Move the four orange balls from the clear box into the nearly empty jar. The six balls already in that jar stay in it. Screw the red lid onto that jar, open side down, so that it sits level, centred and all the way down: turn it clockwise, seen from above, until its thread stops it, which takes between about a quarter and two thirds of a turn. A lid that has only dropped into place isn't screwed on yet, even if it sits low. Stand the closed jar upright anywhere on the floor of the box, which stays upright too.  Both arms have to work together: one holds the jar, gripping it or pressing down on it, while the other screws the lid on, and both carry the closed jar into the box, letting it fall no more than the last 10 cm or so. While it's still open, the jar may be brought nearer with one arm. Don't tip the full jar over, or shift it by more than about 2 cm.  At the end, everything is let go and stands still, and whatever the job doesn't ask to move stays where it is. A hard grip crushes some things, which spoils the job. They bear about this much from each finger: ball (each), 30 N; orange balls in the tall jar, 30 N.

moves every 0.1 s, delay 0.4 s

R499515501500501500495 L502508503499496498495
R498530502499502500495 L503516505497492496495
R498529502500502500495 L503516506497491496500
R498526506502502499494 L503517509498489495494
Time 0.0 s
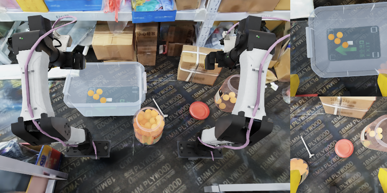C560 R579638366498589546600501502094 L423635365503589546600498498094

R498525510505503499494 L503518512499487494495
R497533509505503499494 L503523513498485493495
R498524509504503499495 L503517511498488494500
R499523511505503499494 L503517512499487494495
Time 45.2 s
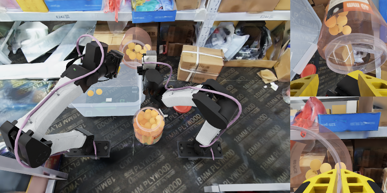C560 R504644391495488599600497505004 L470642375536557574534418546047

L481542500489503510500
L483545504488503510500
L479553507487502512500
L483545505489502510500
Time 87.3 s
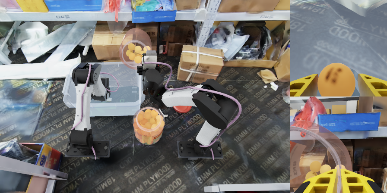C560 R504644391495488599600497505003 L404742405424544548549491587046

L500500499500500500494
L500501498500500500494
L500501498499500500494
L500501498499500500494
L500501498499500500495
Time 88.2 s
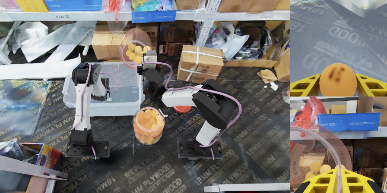C560 R504644391495488599600497505003 L404742405424544548549490586037

hold
L502488498
L505476498
L510457498
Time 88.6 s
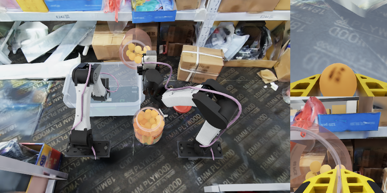C560 R504644391495488599600497505003 L404742405424544548549490586037

L514438504
L515432509505500499500
L514438508505499500500
L508462502503498501500
L503482497
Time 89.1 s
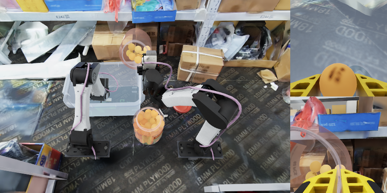C560 R504644391495488599600497505003 L405736401424547545549495587037

L501491496
L501490499502498501500
L501487502503498501500
L501486503504498502500
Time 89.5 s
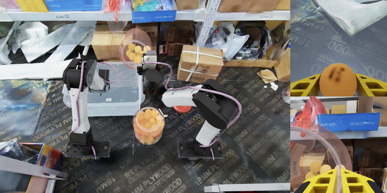C560 R504644391495488599600497505003 L409722404426547548550492586037

L501486504504498501500
L501487505505499501500
L501491505503499501500
L500495503
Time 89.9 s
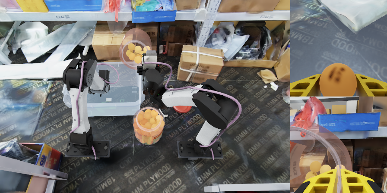C560 R504644391495488599600497505003 L408723402425547546550494587037

L500498503
L500499503
L501499503
hold
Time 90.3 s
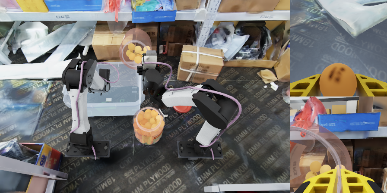C560 R504644391495488599600497505003 L409720403424545547549492587037

hold
hold
hold
hold
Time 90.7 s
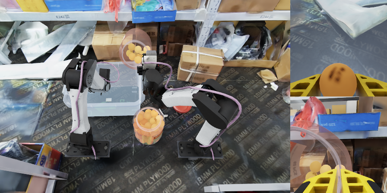C560 R504644391495488599600497505003 L409720403424544547548491587037

hold
L507489496500502497500
L514477493501503495500
L525459487502504492500
L532451483502506490500
L536452477499507487500
L535457472497507486500
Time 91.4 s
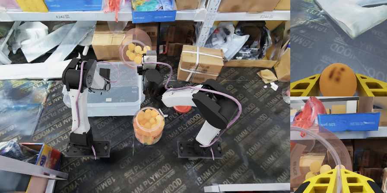C560 R504644391495488599600497505003 L410717403424545547549491587037

L535463468495509483500
L536467466494510482500
L537470467494512479500
L538472469495513477500
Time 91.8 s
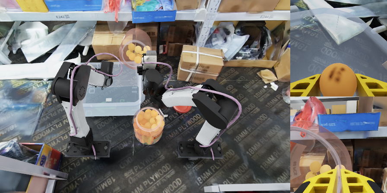C560 R504644391495488599600497505003 L421694400432547557553477582037

L538474472496514476500
L538475474497515475500
L539476475497515475500
L539476476497516475500
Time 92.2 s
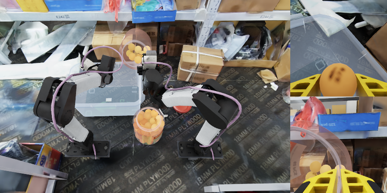C560 R504644391495488599600497505003 L432677392448556565556465575037

L541474477498516475500
L541473477499516475500
L543472479499516475500
L545471481500516475500
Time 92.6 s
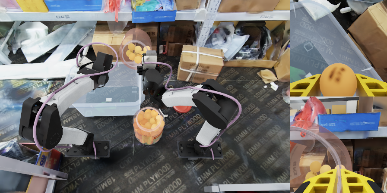C560 R504644391495488599600497505003 L442665384472563572556450566037

L549470486500517475500
L553470489500517474500
L553473495501515476500
L553475500501514478500
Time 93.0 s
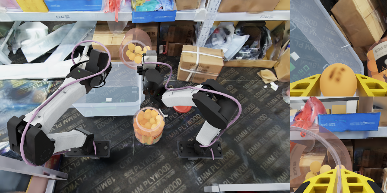C560 R504644391495488599600497505003 L453653377497564577551435557037

L551477503501512480500
L551479512502511481500
L552481518503511482500
L548484519503510483500
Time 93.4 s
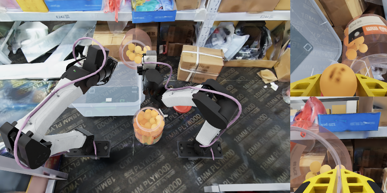C560 R504644391495488599600497505003 L466644374520561577543424549037

L543493526503508486500
L539501531503506489500
L533505532503504492500
L529506530503504494500
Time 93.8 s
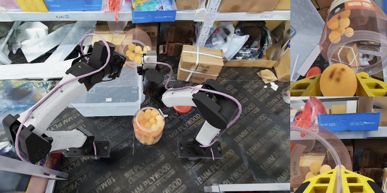C560 R504644391495488599600497505003 L478641377534557575536419546037

L521498520504504494500
L516491513505504494500
L512488508505504494514
L511490506504504495509
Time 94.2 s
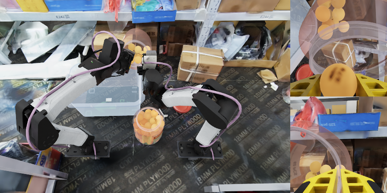C560 R504644391495488599600497505003 L485646385538557573533418547037

L510492505503504496505
L509493505502503496500
L508495504502503497500
L506497503501502498500
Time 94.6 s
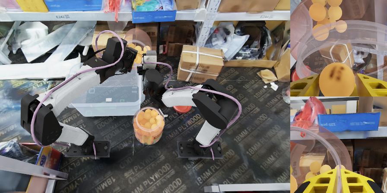C560 R504644391495488599600497505003 L487645387539554574532416545048

L504500502
L501501501
hold
hold
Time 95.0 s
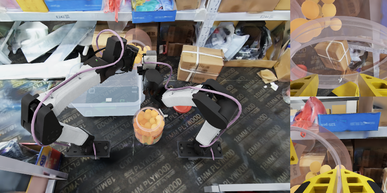C560 R504644391495488599600497505003 L489643387542551575530414542047

hold
L493493489
L487486478
L481479468
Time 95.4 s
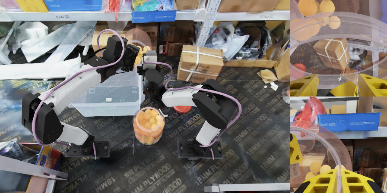C560 R504644391495488599600497505003 L490643388543551574530414542047

L476474462
L482485470
L489498482497500502500
L495508491496500503500
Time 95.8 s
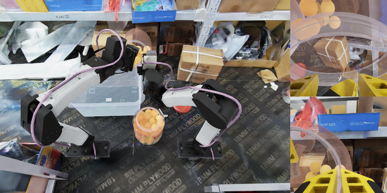C560 R504644391495488599600497505003 L488640385543551575530414541047

L497510494496500503500
L498508495497500502500
L498507496497500502500
L498506496
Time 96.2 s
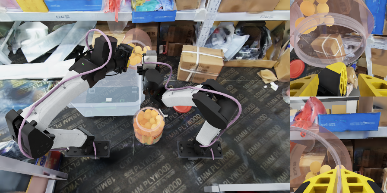C560 R504644391495488599600497505003 L484633378544549575529413539047

L498504497
L499502498
hold
hold
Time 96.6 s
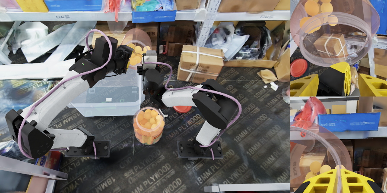C560 R504644391495488599600497505003 L483635378544551574530414541047

hold
hold
R513495497497500499497
R527490494494500499497
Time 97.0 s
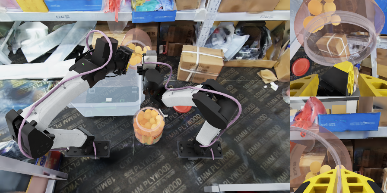C560 R504644391495488599600497505003 L483636377543552574531415542047

R539488490491499499497
R545488489489499500497
R542497489486498499497
R526511493487497496497
R525521492485497495497
R528526492484496495497
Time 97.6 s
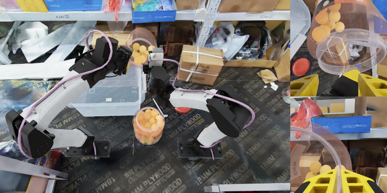C560 R515636389497491600600499503003 L483636377543552574531415542047

R538524489483497495497
R531516490487498498497
R529515489488497498497
R529520490486496498497
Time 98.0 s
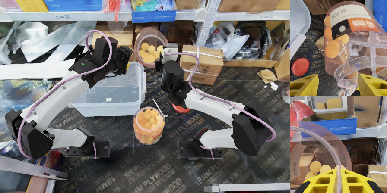C560 R525636387495502600600498505003 L483635377544552574530415542047

R536521488485496498497
R528517489488497498497
R525517488487495499497
R526518489486494499497
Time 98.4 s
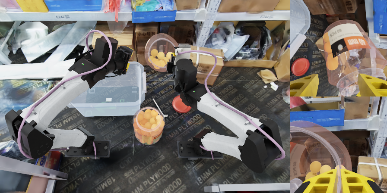C560 R537637384495511599600498505003 L483635377544552574530415542047

R534516488485495499497
R525509489490496499497
R520504489491493499497
R522502489491492499497
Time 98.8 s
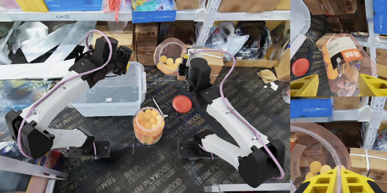C560 R550641382496522597600498504003 L483635377543552574530415542047

R532501488489494499497
R522499489492494498497
R516503489491491499497
R518509489490490499497
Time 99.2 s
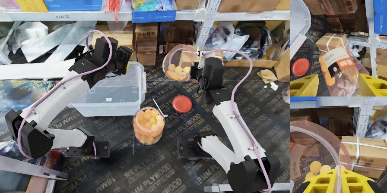C560 R562645379497533594600499503003 L483636377543552574530415542047

R528512488488492499497
R519509491491492499497
R514512491491490499497
R515516491490490500497
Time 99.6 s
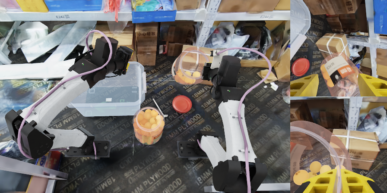C560 R574646376499541591600498502003 L483636377543552574530415542047

R524519490489492500497
R517515492491493500497
R513518492491491500497
R513521492491491500497
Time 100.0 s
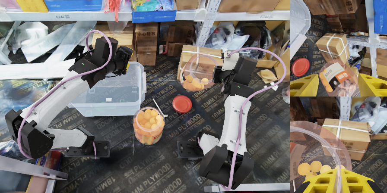C560 R585650373498550586600498503003 L483636377543552574530415542047

R519527491489492501497
R514523492491494501497
R510524493492493501497
R510526493492493501497
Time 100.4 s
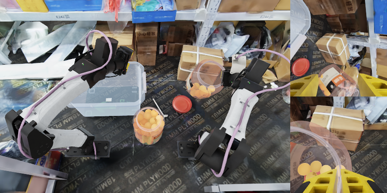C560 R595657370498559581600498504003 L483636377543552574530415542047

R514532493490493502497
R511528494492495502497
R510528494492495502497
R512529494492495501497
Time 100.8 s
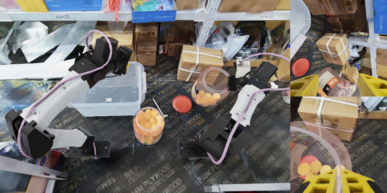C560 R602665368498566575600497506003 L483635377543552574530415542047

R517537493490496502497
R513530494492496501497
R513530494492497500497
R514531494492497499497
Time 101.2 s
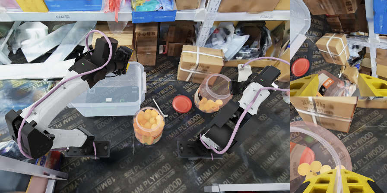C560 R608675366496573568600498508003 L483635377543552574530415542047

R515535493492497501497
R510541493492498501497
R505541494494498501497
R499539495496497501497
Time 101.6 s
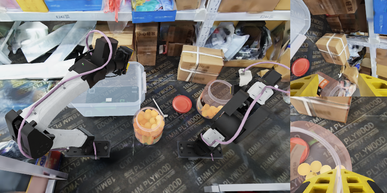C560 R614684365496578563600498509003 L483635377543552574530415542047

R495538494497498503497
R494529494497498503497
R494521495498499503497
R492518494497498503497
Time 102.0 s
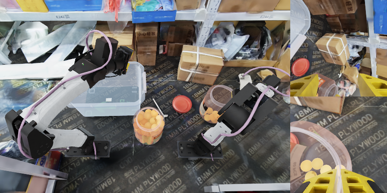C560 R619696365496581558600498510003 L483635377543552574530415542047

R491517493497498504497
R490516492496498505497
R490516492496498505497
R490516492496498505523 L508502496500504499500
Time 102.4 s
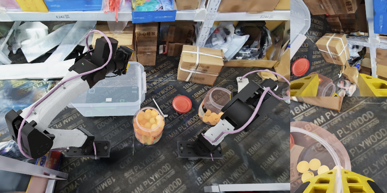C560 R620699365497580559599496510003 L483635377543552574530415542047

R490516492496498505523 L515504491501509498500
R489515491496499505517 L526507484501516497500
R491507494497499504500 L533507480502521496500
R495486497 L539505477502525495500
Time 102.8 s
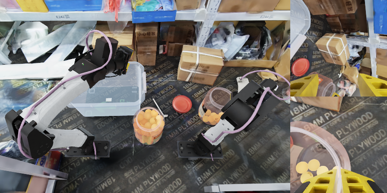C560 R620700365498580560599496510008 L483636377544552574530414542047

R495470497 L542504476503527494500
R484464505497495501500 L540503477503527494500
R475460513497490498500 L539503478503526495500
R471469515496489497500 L533503482503522496500
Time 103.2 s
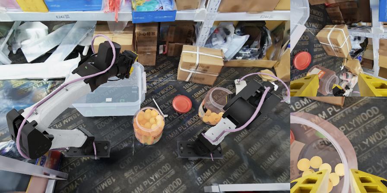C560 R618704364494582557599499511025 L491640372555551566534414538047

R466481516494487497500 L533505482502521496500
R466490515492487496500 L532508482502521496500
R469492516493487495500 L530508483501520496500
R469493518493486494500 L531507482502521496495
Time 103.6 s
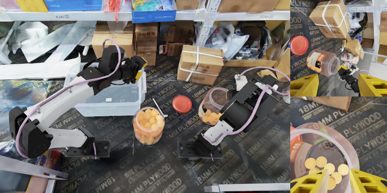C560 R612694368490583555598499520025 L501641366571547553537412528047

R469494519493486494500 L531506481502521496495
R471496519493487494500 L530506482502520496500
R470497519493486494500 L527506483502519497500
R469497519492486494500 L524505485501517497500
